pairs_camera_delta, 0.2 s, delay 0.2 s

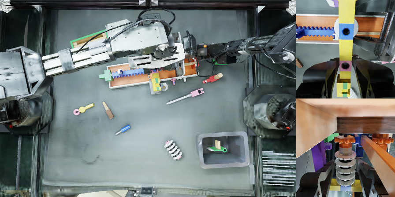R 13 -144 637, -99 11 -3, 11 99 -8, 40. L 21 -94 576, -1 10 100, 99 -17 3, 20. Camera 717, 0 -7 -100

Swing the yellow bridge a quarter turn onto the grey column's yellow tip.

R: position x=+1 y=+1 z=+3 rotation rx=-0.1 ry=+0.7 rz=-0.1 grip=-40 | L: position x=+1 y=+0 z=-1 rotation rx=+0.1 ry=+0.7 rz=-0.1 grip=+26
